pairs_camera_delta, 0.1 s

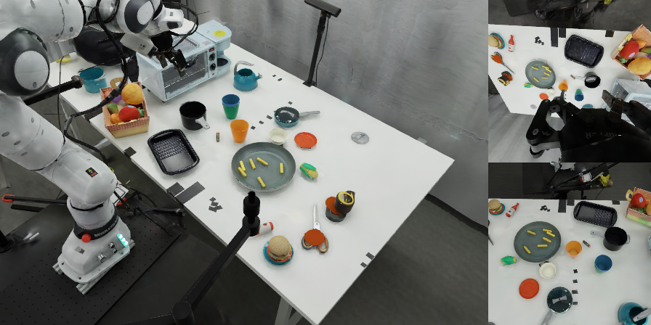R -234 -305 1254, 17 59 79, -74 -45 49, 88. Camera 1110, 0 -68 -74

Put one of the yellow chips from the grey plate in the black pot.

position x=+11 y=+7 z=+4 rotation rx=-0.3 ry=-0.8 rz=-0.6 grip=-40
